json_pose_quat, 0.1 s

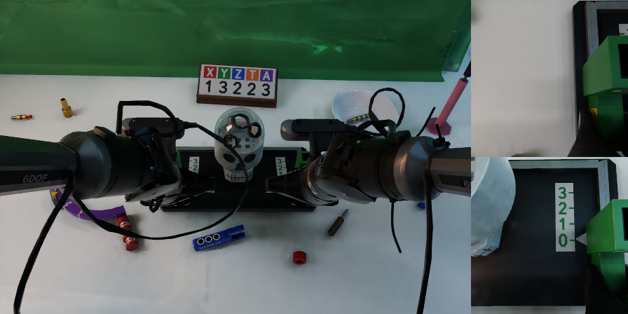R 402 -93 31, 50 2 -86, 3 -100 0, 19. L 395 124 30, 50 1 -87, 3 -100 0, 19. Camera 17 30 537, 67 -1 -75, 1 -100 3
{"right": {"position": [0.402, -0.093, 0.031], "rotation": [0.006, -0.965, -0.016, -0.262], "gripper": 0.019}, "left": {"position": [0.395, 0.124, 0.030], "rotation": [0.002, -0.966, -0.013, -0.257], "gripper": 0.019}}

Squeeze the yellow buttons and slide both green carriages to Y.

{"right": {"position": [0.414, -0.093, 0.031], "rotation": [0.005, -0.965, -0.013, -0.261], "gripper": 0.008}, "left": {"position": [0.407, 0.125, 0.031], "gripper": 0.006}}
